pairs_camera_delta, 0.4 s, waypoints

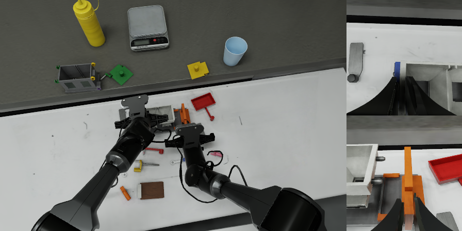R 44 36 778, -13 -60 79, 99 -13 6, 8. L -103 3 759, -8 -21 97, 99 -14 5, 6. Camera 794, 0 -38 -92

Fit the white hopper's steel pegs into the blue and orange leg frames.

R: position x=-2 y=+2 z=+1 rotation rx=+0.1 ry=-0.1 rz=-0.4 grip=-8 | L: position x=+5 y=-1 z=+0 rotation rx=+0.1 ry=+0.7 rz=+0.3 grip=-6
